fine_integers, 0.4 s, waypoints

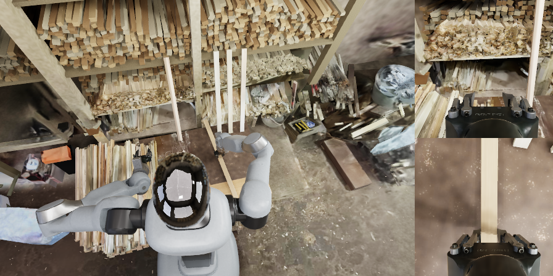R 517 -181 33, 10 2 -99, 28 -96 1, 30. L 453 276 331, 84 11 -53, 13 -99 -1, 55. Camera -174 -48 1597, 47 -3 -88, -6 -100 0
51650,-18081,3337,-31024,-4413,-1583,3035,45329,27610,33081,-26823,-1665,-14926,5499

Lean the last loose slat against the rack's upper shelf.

52183,-15128,18143,-29858,-3663,-6892,1508,45343,27610,33078,-26811,-1661,-14921,5554
